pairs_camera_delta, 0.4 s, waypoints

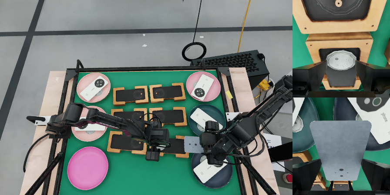R 265 220 872, -40 35 85, -8 91 -42, 73. L 65 233 940, 42 43 80, 11 -90 42, 53. Camera 989, -2 -42 -91

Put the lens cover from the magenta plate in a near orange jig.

R: position x=+0 y=+0 z=+0 rotation rx=-0.1 ry=+0.1 rz=+0.0 grip=-41 | L: position x=+0 y=+2 z=+5 rotation rx=-0.1 ry=-0.1 rz=+0.1 grip=-40
